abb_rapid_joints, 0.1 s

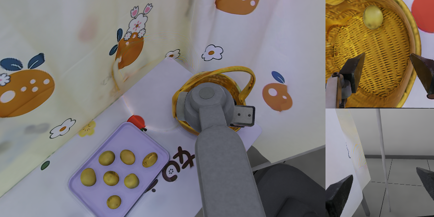R joints -97 63 72 133 39 -35 -25, 424 -335 203, 93 26 -28, 26 -96 -1, 88. L joints -45 -48 83 -91 -23 -18 62, 491 98 119, -3 -40 -92, -58 76 -31, 62. Camera 449 386 753, 28 -29 -91, -72 -69 -1
T_ROB_R: MoveAbsJ [-96.9,63.4,72.4,133.4,38.9,-34.6,-24.6], vmax, fine, tool0;
T_ROB_R: g_MoveTo 88.2;
T_ROB_L: MoveAbsJ [-44.6,-47.9,82.8,-90.7,-22.8,-18.3,61.6], vmax, fine, tool0;
T_ROB_L: g_MoveTo 62.2;

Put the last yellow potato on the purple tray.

T_ROB_L: MoveAbsJ [-44.3,-51.9,82.6,-92.4,-17.8,-20.9,60.1], vmax, fine, tool0;
T_ROB_L: g_MoveTo 61.7;
